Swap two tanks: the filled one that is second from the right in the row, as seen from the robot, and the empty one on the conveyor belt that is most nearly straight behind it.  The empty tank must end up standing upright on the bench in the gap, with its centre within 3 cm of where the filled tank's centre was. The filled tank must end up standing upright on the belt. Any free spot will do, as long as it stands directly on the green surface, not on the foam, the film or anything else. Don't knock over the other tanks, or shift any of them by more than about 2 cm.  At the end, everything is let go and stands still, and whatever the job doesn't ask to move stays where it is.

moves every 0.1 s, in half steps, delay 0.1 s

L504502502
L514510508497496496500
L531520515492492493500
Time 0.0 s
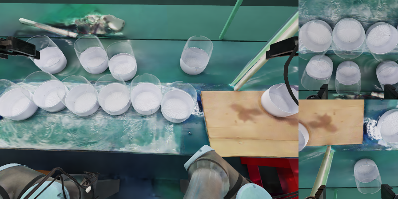C563 R592580325503587549400501504088 L410582329502588547400501503087

L550534525486486488500
L573550533481480485500
L595562539474474481500
L617574541469466481500
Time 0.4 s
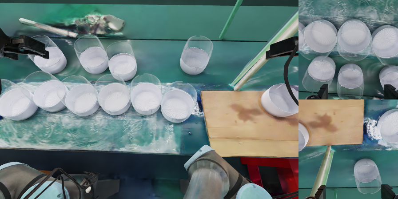C563 R592580325503587549400501504088 L415586331503590543400505498087

L634588539465460481500
L649600536461456483500
L660610529458452486500
L669618520457448490500
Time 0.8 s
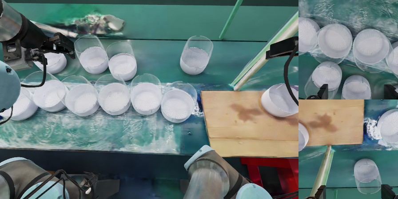C563 R592580325503587549400501504088 L433597337505596529403512478087

L673622508455444494500
L675626498457442499500
L671628487459440505500
L666628477461442508500
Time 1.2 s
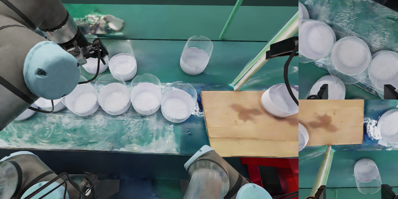C563 R592580325503587549400501504088 L454612338503599511411508455087

L657624468465444513500
L645618461468446517500
L631610456472450519500
L614600455476456519500
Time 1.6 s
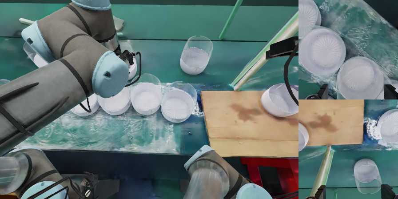C563 R592580325503587549400501504088 L470625335498600498422497437087

L595586456480462519500
L575570464487470516500
L554550473491478513500
L535532483495486509500
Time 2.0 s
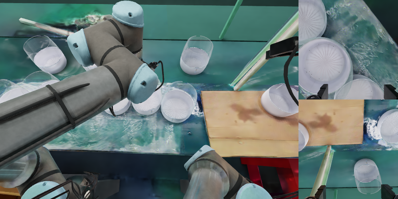C563 R592580325503587549400501504088 L483637329491599488435485425087

L519518490497492505500
L510508494
L506504497
hold
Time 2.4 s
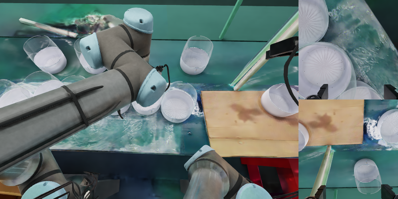C563 R592580325503587549400501504088 L485639328489598487438483423087

hold
hold
hold
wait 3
L496512498500500500460
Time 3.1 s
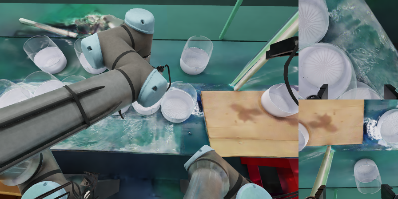C563 R592580325503587549400501504088 L486639328489598486438482423087

L495524497500500500460
L494536494500500500460
L492544493
L494536494500500500460
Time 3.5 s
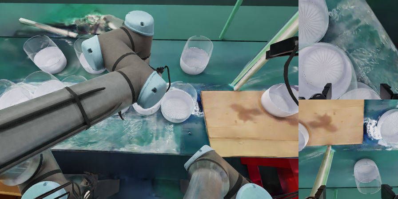C563 R592580325503587549400501504088 L486641327489598486438483423071

L494538494500500500472
L495540493500500500487
L495544493500500500489
L495546493500500500494
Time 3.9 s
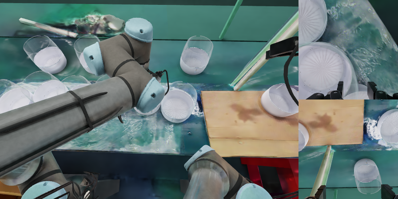C563 R592580325503587549400501504088 L485646327489598487438483423039

L495538493
L496534495
L496532495
L496526495500500500464
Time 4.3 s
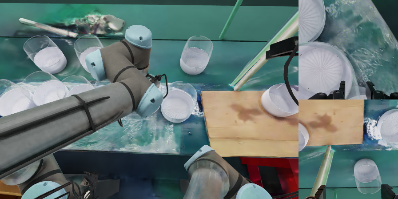C563 R592580325503587549400501504088 L484651326489598487438483423036

L496522495500500500464
L497516496500500500464
L496510498
L498506499500500500473
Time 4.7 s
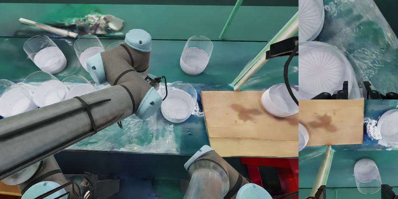C563 R592580325503587549400501504088 L484653326489599487438483423012

L498504499500500500488
L498492499506500494492
L500482500512500491492
L500478504513500489492
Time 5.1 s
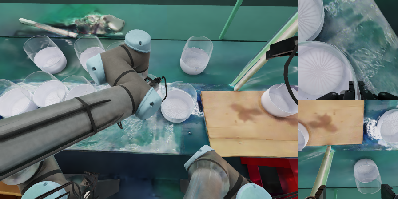C563 R592580325503587549400501504088 L484653326490599488438484423008

L500478509512500491492
L502482513508500493492
L503484515506500494492
L502486517
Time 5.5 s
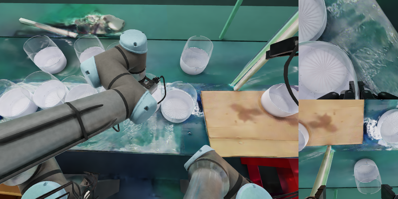C563 R592580325503587549400501504088 L484651326493599491438489423008

L502486517
L505486516
L504488514
L504480514
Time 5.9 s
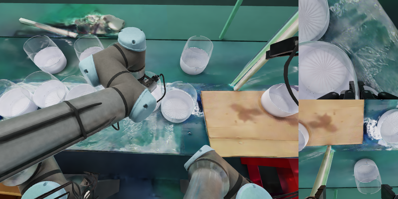C563 R592580325503587549400501504088 L484650328494600492438490422008

L502470513
L503472511
L502476508
L503484506
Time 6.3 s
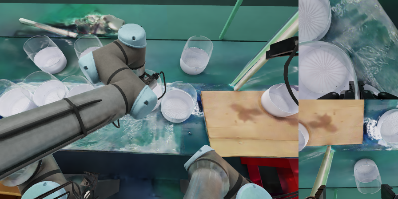C563 R592580325503587549400501504088 L484648329494599492438490422008

L502488505
L502492505
L501496503
hold
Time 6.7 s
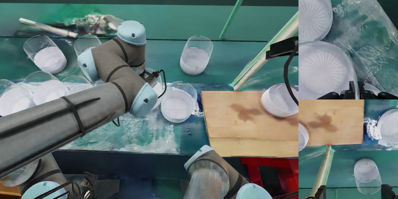C563 R592580325503587549400501504088 L485646329495600492438491422008

hold
hold
hold
hold
hold
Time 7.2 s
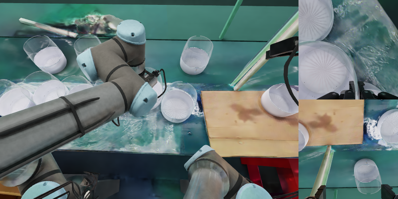C563 R592580325503587549400501504088 L485646330495600493438491422008

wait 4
L504498509
L515492531
L528484566
L544474611
L555472653
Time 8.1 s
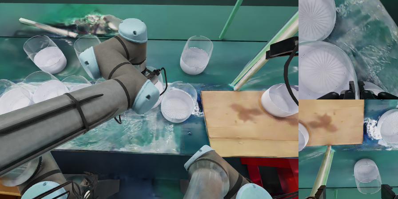C563 R592580325503587549400501504088 L487646334495600492438491422008

L560474695
L558480726
L548492750
L533498698
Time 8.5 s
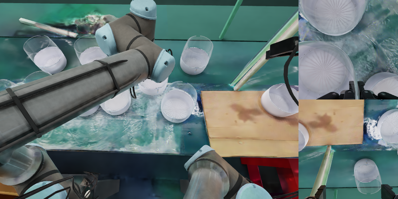C563 R592580325503587549400501504088 L494643357495600492438491422008

L520510705
L505522706
L495532716
L483540714
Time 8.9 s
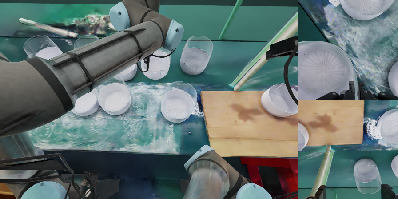C563 R592580325503587549400501504088 L497644379495600492438491422008

L475544696
L470544664
L472534622
L480522578
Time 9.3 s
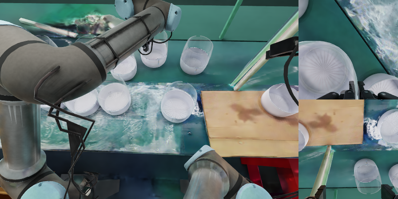C563 R592580325503587549400501504088 L494650405495600492438491422008

L487512545
L492504523
L495500513
L497498505
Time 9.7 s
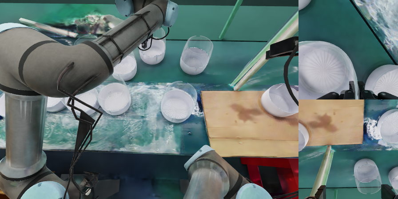C563 R592580325503587549400501504088 L492652411495600492438491422008

hold
hold
L502498496
L502498496
L502498496
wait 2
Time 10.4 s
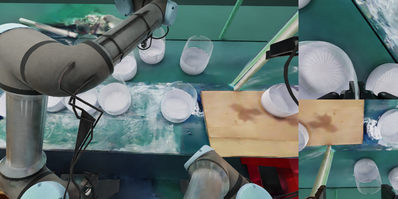C563 R592580325503587549400501504088 L492652411495600492438491422008

hold
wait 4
L499508502
L499516502
L499522502
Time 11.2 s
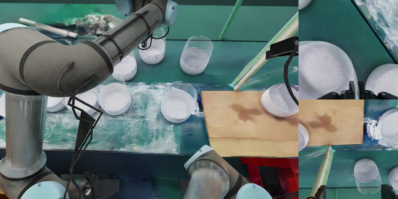C563 R592580325503587549400501504088 L492651411495600493438491422008

L498528499
L498526499502500501537
L498522499500500500537
L498516499500500500537
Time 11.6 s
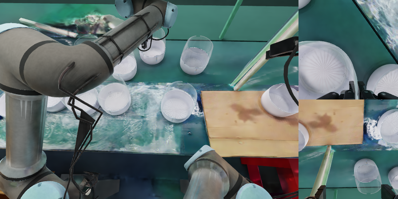C563 R592580325503587549400501504088 L492654411495600493438492422008

L500510500500500500537
L499498497499500502530
L498488499499500502516
L500476500
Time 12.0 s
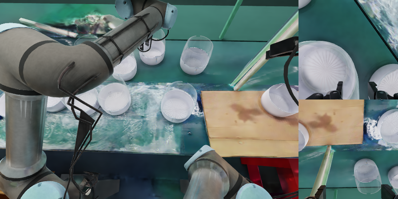C563 R592580325503587549400501504088 L493654411495600494438492422045

L503466504
L504458505
L504456505
L504456505
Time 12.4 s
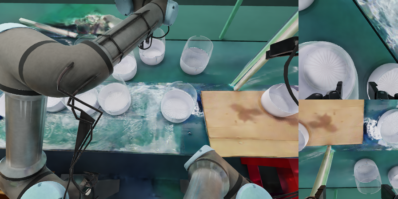C563 R592580325503587549400501504088 L493650412495600494438492422045

L504456505
L504456505
L504458505
L503472504
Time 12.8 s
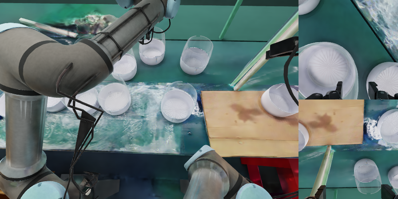C563 R592580325503587549400501504088 L494642413495600495438493422045

L501486503
L500496500
hold
L498506499
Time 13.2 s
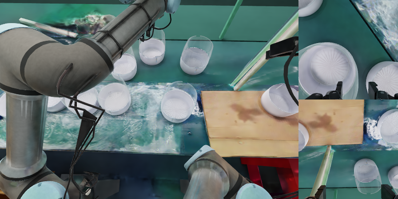C563 R592580325503587549400501504088 L494640413495600494438493422045

L498506499
L498506499
hold
hold
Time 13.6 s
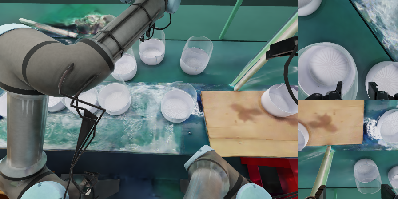C563 R592580325503587549400501504088 L494640413495600494438492422045

hold
hold
hold
hold
hold
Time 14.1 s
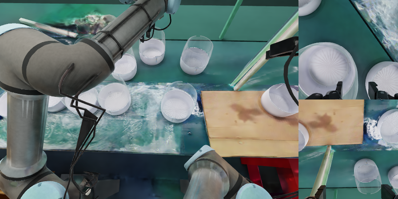C563 R592580325503587549400501504088 L494641413495600494438492422045

L500496500
L500496500
L489494494
L457492479497500501500
L410490453495500504500
L361490421493500505500
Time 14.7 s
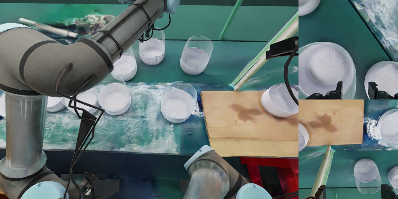C563 R592580325503587549400501504088 L492640412495600493438491422045

L319494389492500507500
L295500362491500509500
L290506346491500509500
L339508377492500507500
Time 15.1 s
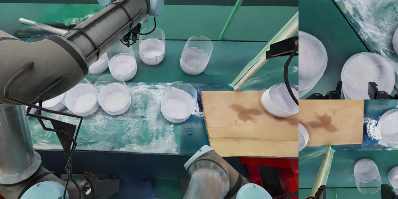C563 R592580325503587549400501504088 L469639398491599490438487423045

L362512385493500505500
L399512410494500503500
L432510437
L458506461
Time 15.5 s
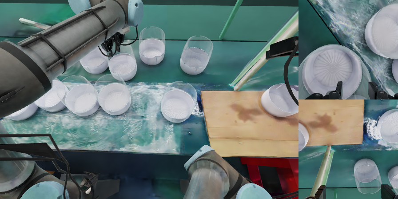C563 R592580325503587549400501504088 L454640385489599487438483423045

L478504479
L488502489
L494502494
hold
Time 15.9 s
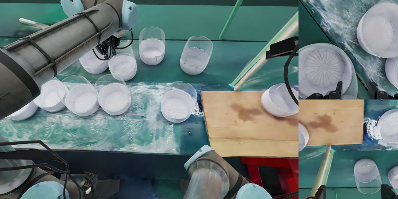C563 R592580325503587549400501504088 L451641383489598486438482423045

hold
hold
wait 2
L500512500500500500491
L499522497500500500491
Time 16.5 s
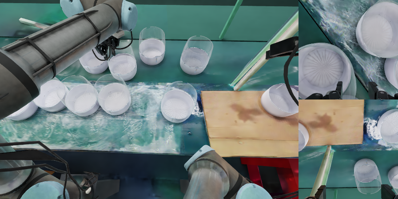C563 R592580325503587549400501504088 L451641382489598486438482423045

L497534496500500500491
L497544494
L497536494
L497538494
